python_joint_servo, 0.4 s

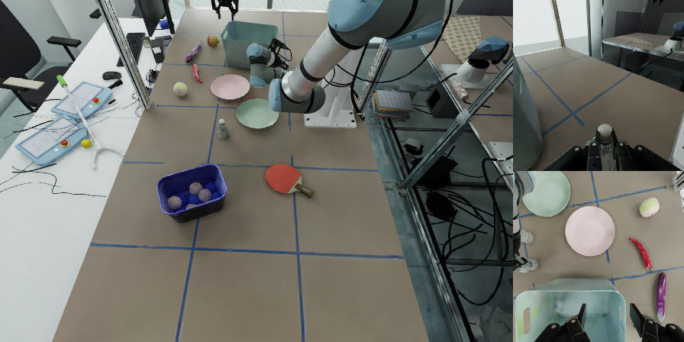R joints 63 -57 110 -119 128 -44, 558 -346 316, 0 -1 -100, 98 -19 0, 70. L joints -21 -159 -43 -158 -145 31, 224 -242 116, -58 -57 -58, -70 71 0, 18. Camera 369 1119 988, 0 -58 -82, -100 -2 1
right.servo_j([1.104, -0.996, 1.916, -2.076, 2.236, -0.761])
right.gripper.move(0.070)
left.servo_j([-0.365, -2.773, -0.751, -2.759, -2.524, 0.538])
left.gripper.move(0.018)

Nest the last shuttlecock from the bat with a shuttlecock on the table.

left.servo_j([-0.358, -2.800, -0.660, -2.825, -2.517, 0.538])
left.gripper.move(0.005)
